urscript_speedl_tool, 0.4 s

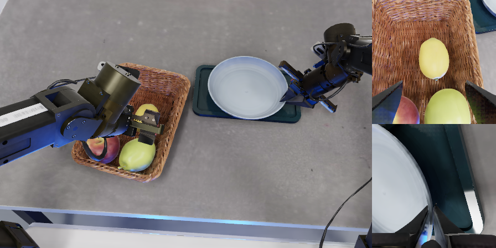R 242 686 515, -44 87 21, 77 49 -41, 5. L -110 593 394, 17 82 55, 95 0 -30, 70. Camera 720, 0 84 54, 100 0 0

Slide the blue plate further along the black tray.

speedl(in_tool([0.001, 0.000, 0.003, 0.00, 0.00, 0.00]), a=5) # right
rq_move(255) # right
speedl(in_tool([0.000, 0.000, 0.000, 0.00, 0.00, 0.00]), a=5) # left
rq_move(45) # left
